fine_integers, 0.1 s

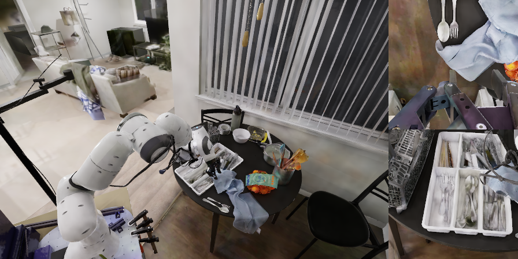R 671 147 265, 26 -34 -90, 82 57 3, 49. Camera 212 -518 1229, 33 72 -61, 91 -41 0
67116,14668,26456,12659,24165,-2509,4872

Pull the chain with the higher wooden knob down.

65770,12986,34989,12067,23363,-3150,4822
